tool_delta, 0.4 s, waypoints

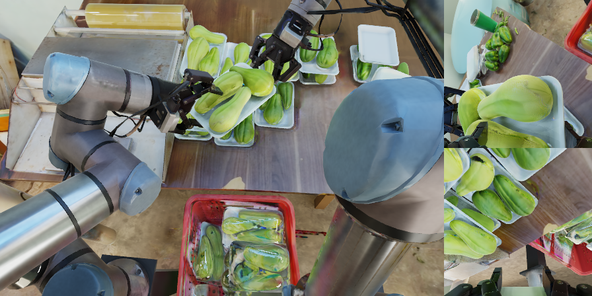R 74 511 449, -54 70 -48, 66 -1 -75, 53. L -48 478 344, 68 68 29, -53 72 -45, 88. Camera 752, -4 89 44, 100 5 0

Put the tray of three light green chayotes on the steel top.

R491476503505500504499 L469501482500503504499
